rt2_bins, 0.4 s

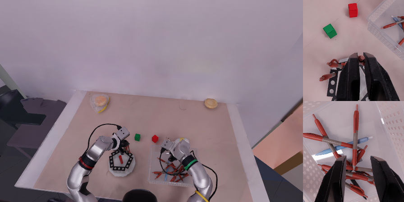R 351 -128 109, 10 24 -97, 89 -46 -2, 31. L 370 115 212, 45 -50 -74, -73 -68 2, 7. Camera -46 -31 991, 68 3 -73, 6 -100 1

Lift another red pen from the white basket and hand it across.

0 132 139 92 114 129 116 187 129 128 117 128 128 128 255
